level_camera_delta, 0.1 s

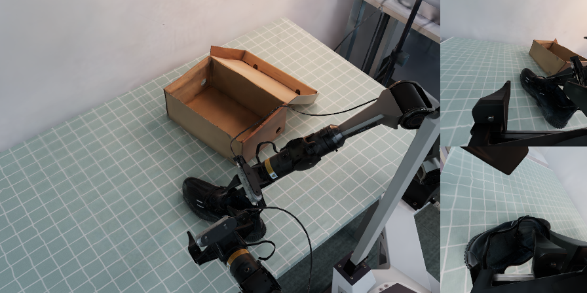R 20 933 571, -78 62 -10, -42 -39 82, 6. L -19 873 452, -43 40 81, 84 -14 52, 100. Camera 1042, 0 79 61, 100 0 0

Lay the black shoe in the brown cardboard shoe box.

R523454511493505513494 L513478518506502477500
